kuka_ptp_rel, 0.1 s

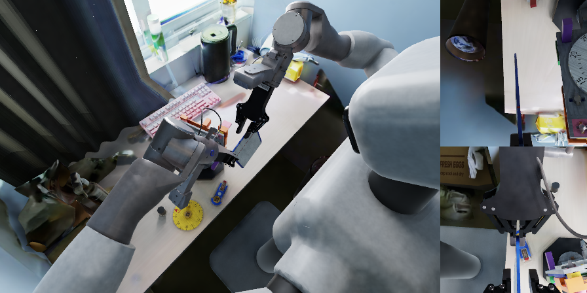R joints 74 52 -58 -119 42 58 67, 296 -32 301, -12 63 -77, 99 10 -7, 18. L joints -94 54 85 -123 104 -57 30, 287 22 256, 0 -59 -81, 99 9 -7, 4. Camera 91 256 798, 37 -36 -85, -69 -72 0

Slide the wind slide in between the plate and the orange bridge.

R: PTP_REL {A1 -0.33, A2 -0.29, A3 -0.06, A4 -0.05, A5 -0.08, A6 0.03, A7 -0.43}
R: GRIP(18.1)
L: GRIP(0.0)
